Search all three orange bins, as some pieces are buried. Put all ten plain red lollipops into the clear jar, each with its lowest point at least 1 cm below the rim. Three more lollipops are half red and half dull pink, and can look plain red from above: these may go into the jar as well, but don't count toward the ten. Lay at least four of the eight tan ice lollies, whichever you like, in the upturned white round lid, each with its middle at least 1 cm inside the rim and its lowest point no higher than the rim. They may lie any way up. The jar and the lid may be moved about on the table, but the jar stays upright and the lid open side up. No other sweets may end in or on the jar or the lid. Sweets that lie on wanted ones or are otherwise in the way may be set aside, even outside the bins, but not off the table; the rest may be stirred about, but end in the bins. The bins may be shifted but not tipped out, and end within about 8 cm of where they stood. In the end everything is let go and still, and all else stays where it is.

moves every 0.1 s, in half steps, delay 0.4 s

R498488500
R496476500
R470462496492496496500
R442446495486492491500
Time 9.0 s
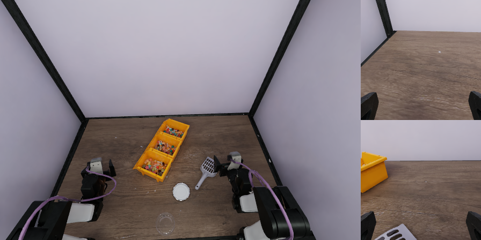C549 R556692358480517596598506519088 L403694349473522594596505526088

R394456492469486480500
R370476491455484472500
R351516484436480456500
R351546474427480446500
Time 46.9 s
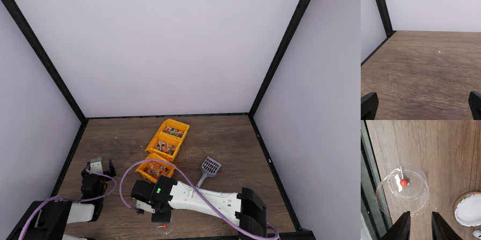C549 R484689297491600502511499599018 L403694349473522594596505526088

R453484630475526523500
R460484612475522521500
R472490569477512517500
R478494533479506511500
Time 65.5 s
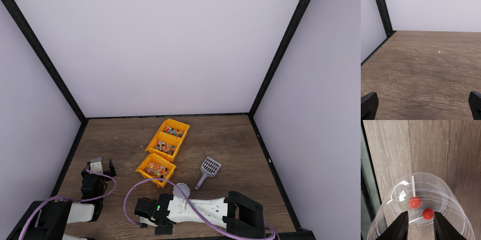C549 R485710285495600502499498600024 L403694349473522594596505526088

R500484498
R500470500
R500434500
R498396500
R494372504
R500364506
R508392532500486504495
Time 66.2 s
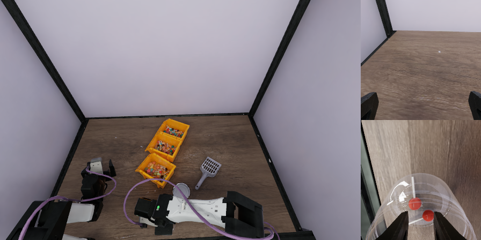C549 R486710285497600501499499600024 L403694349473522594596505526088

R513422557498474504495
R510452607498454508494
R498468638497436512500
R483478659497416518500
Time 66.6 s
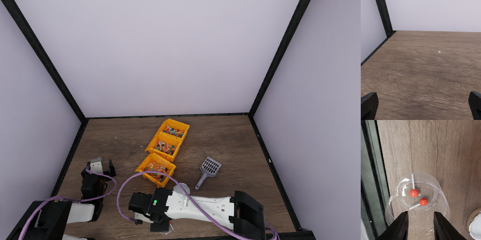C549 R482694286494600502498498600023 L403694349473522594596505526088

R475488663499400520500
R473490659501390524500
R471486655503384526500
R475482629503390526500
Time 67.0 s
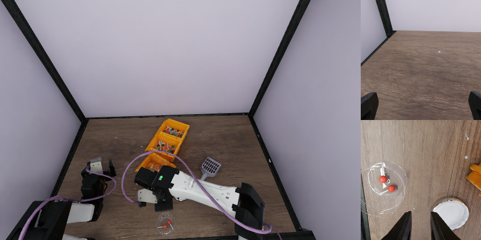C549 R483690308490600502480496598018 L403694349473522594596505526088

R478482605503400524500
R487492549497422516500
R493500510490442507500
R497522474482464499500
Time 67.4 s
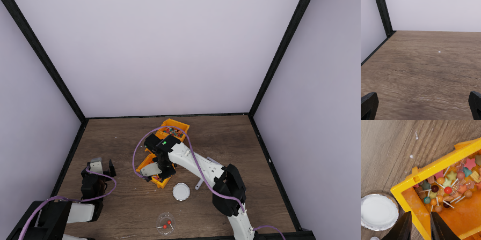C549 R479691338481598499440489580018 L403694349473522594596505526088

R496538462476478493500
R496552456475488489500
R492558456475494489500
R488542459478496491500
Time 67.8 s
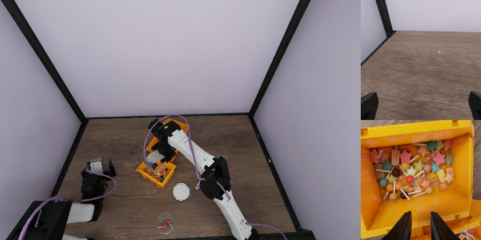C549 R477693349478597494420485558018 L403694349473522594596505526088

R490524465482498495500
R491504473488500499500
R495490478490500501500
R495482480492500504500
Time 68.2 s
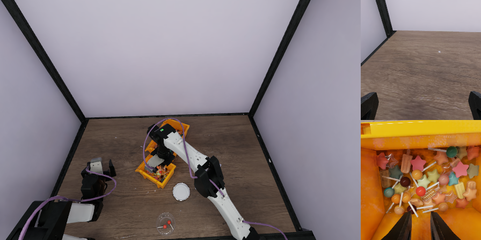C549 R477705346486598485417497556018 L403694349473522594596505526088

R495482480492500504500
R495482482492500504500
R495482482492500504500
R495482482492500504500
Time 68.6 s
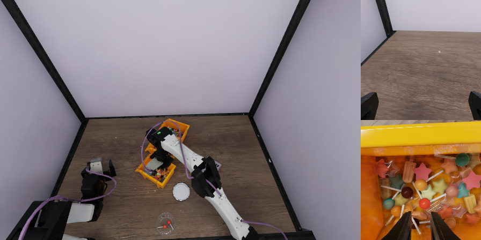C549 R477707344488598482417500555018 L403694349473522594596505526088

R495482482492502504500
R495482482492502504500
R495486484494502504500
R495486486494500504500
R493488486494500504500
R493486486494500504500
R488494469490500503500
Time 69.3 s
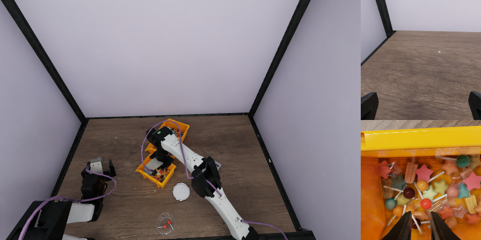C549 R477707344488598482417501555018 L403694349473522594596505526088

R482502455486498503500
R481508451486498503500
R481508451486498503500
R480500459488500505500
R482492467490502507500
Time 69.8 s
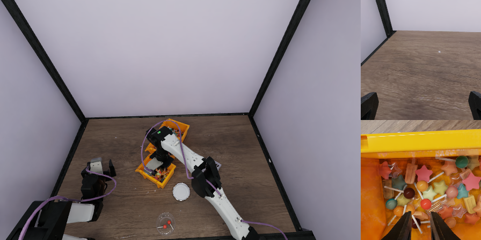C549 R477707343488597480416501555018 L403694349473522594596505526088

R484488471492504508500
R486490471492504508500
R485484475494504508500
R485480481495504510500
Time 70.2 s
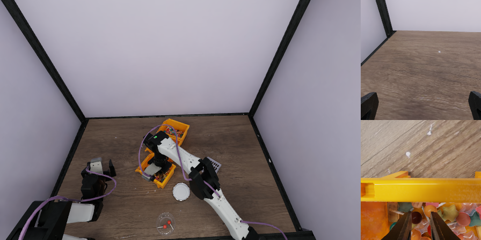C549 R475711337490596475415505552018 L403694349473522594596505526088

R487480487497504510500
R489480489497504510500
R488474491500504508500
R488466491499504510500
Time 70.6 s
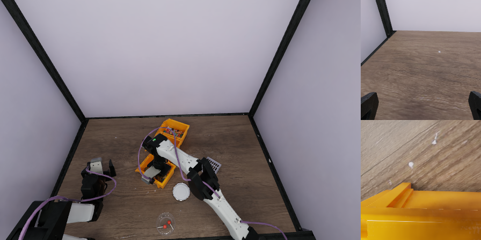C549 R475714334491595471415508552018 L403694349473522594596505526088

R488464491500504508500
R490464491500504508500
R490464491500504508500
R490464491500502508500
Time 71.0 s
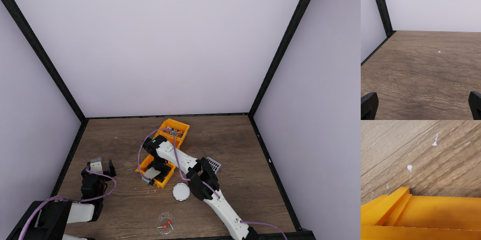C549 R474716334491595471415508552018 L403694349473522594596505526088

R490464491500502508500
R490464491500502508500
R490464491500502508500
R490464491500502508500
R490464491500502508500
R492468492500502506500
R496480494
R502494494
R504502496
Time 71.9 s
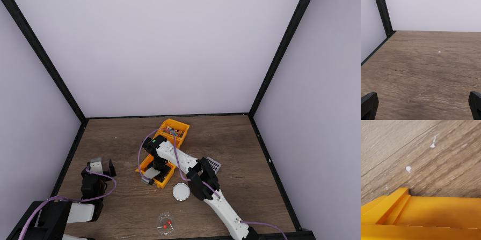C549 R473714334489595471415506552018 L403694349473522594596505526088

R504502496
R504502496
R504502496
R504502494
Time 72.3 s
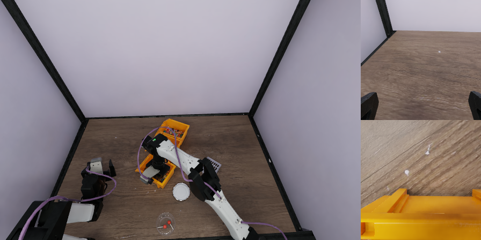C549 R473711334486595472415503552018 L403694349473522594596505526088

R506502492494504498500
R506502492494504498500
R506502492496504498500
R508504492
R508502494
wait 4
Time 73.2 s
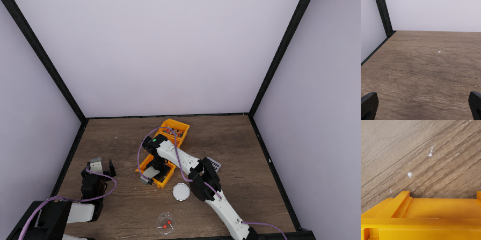C549 R474712332488595470416506553018 L403694349473522594596505526088

R500510502
R498522502
R500532502
R498534504
R500540506500500496500
R502546508500498492500
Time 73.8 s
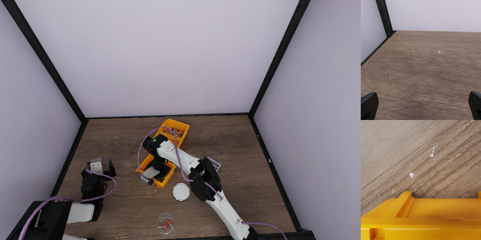C549 R474712332487595470416506554018 L403694349473522594596505526088

R506550508501498490505
R508560508501498486505
R504540506500498492500
R498518506500500498500
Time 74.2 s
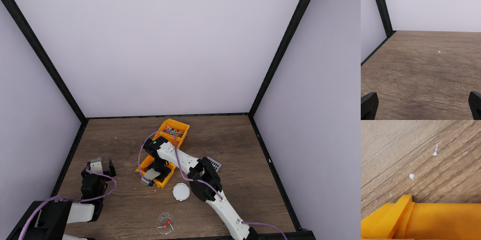C549 R474715332487595470416506554018 L403694349473522594596505526088

R500520506500500498495
R500520506500500498495
R500520506500498498494
R502520504500498496494
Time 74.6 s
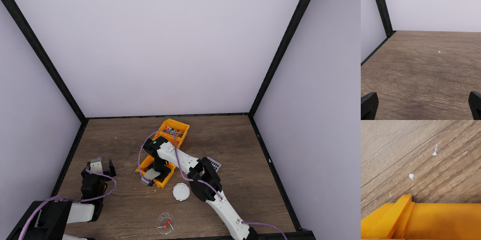C549 R474715332487595470416506554021 L403694349473522594596505526088

R502520504500500496495
R502520504500500496495
R502520504500500496495
R502520504500498496495
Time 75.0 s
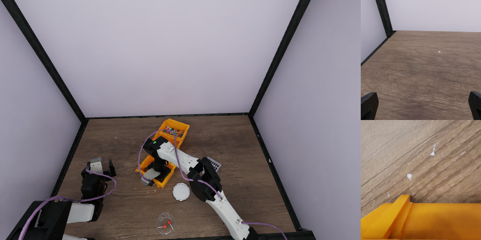C549 R473715332487595470416505554016 L403694349473522594596505526088

R504520502500498496495
R504520502498498494495
R506520502
R506520500
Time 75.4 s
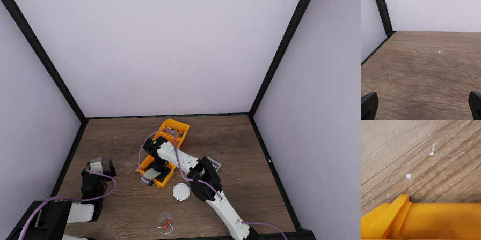C549 R473715332486595471416505554005 L403694349473522594596505526088

R506520500498498494500
R506520500498498494500
R506520500498498494507
R506520500498498494500
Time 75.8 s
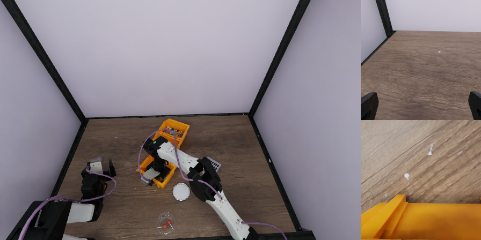C549 R473715333486595471416504554000 L403694349473522594596505526088

R506520500498498494500
R506520500
R506518500
R506518500
R506518500
R506518500
R504514500
R504510500500500498500
R502504500500500498521
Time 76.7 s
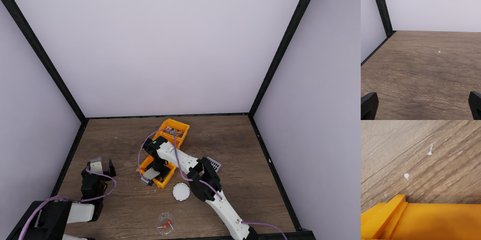C549 R473715333486595471416505554000 L403694349473522594596505526088

R500500500500500500521
R500492502502500500516
R498484506
R501462510504498504500
R503440514506498506500
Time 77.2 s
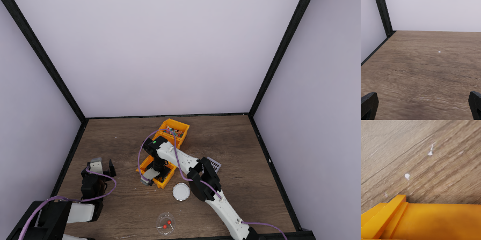C549 R473715332487594470416506554019 L403694349473522594596505526088

R509416521509498511500
R515396521511498513500
R520378529517498519500
R522358535523498525500
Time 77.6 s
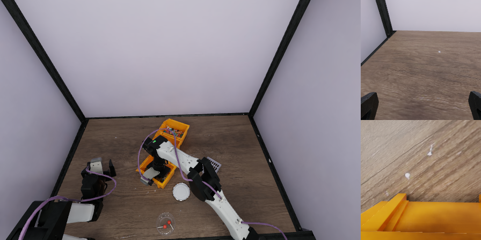C549 R472712333486595471416504554020 L403694349473522594596505526088

R520360533523498527500
R514374529523498527500
R519410525515504527500
R529442524506508528500
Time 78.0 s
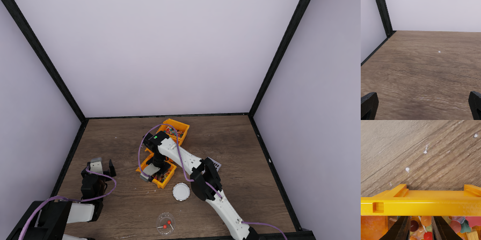C549 R473705335484595473416501554020 L403694349473522594596505526088

R544460530500516538506
R550462543501524550506
R538458546503522552500
R520452545509518553500
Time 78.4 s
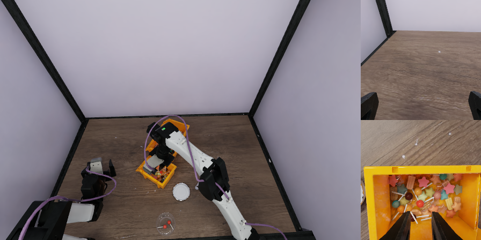C549 R477691339475595481417489555020 L403694349473522594596505526088

R492452534512510543500
R483462517510502531500
R480464507509498523500
R484466503507498518500
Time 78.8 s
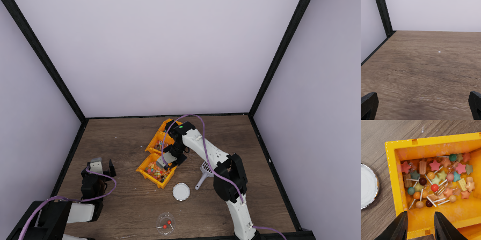C549 R489691344459589482428481567025 L403694349473522594596505526088

R488468499505498514500
R488470499505498514500
R490470497505498512500
R490470499505498512500
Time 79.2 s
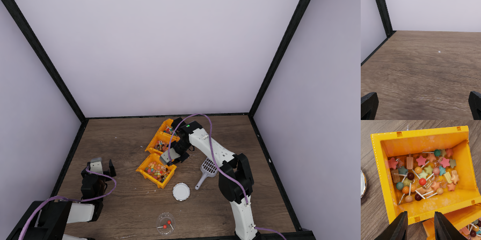C549 R488690347452586484431474568025 L403694349473522594596505526088

R484472497508496504500
R478476495508494498500
R464480490511492483495
R457492488512488467495
R461510486510490457494
R475526483505494452495
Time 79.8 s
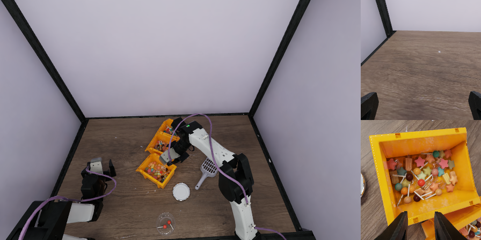C549 R487689346452586484431474567025 L403694349473522594596505526088

R501536484498500458495
R515536489496504468500
R523548489491506473500
R518556493489506477500
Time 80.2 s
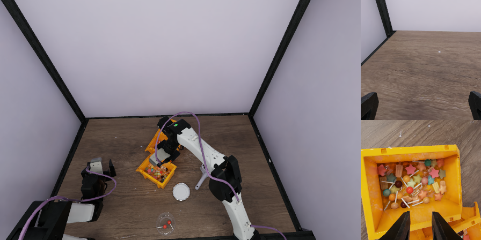C549 R478687345463592487423477559019 L403694349473522594596505526088

R508562492489504481500
R504566494489504483500
R502548494491502487500
R498528494494502492500
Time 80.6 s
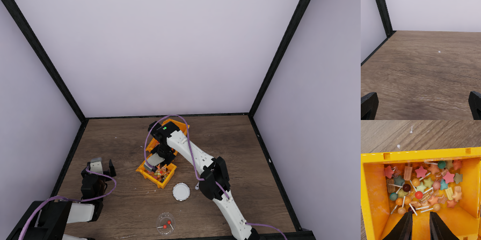C549 R477694343478596485419490558016 L403694349473522594596505526088

R498510498
hold
R500494500
R500492500
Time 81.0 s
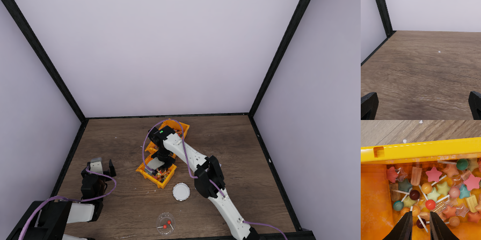C549 R478705342486597478420502559016 L403694349473522594596505526088

R500494500
R500494502
R500494502
R500492500
R493500488500500494500
R487508477500500492500
R485510473500500492500
R488514471499500490500
R493514476499502490500
R497516482499502490500
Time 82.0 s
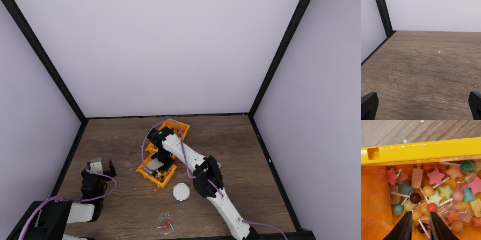C549 R478706341488597478420503559016 L403694349473522594596505526088

R499516484499502490500
R499512482498502492500
R501514488498502494500
R502516492
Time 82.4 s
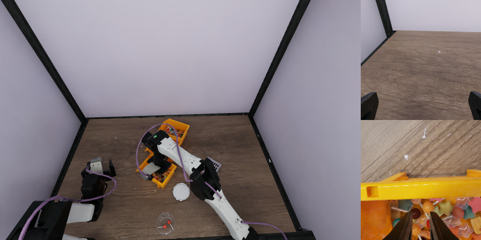C549 R475708337491597478419506558016 L403694349473522594596505526088

R504516496
R504516498
R502508502
R500506502
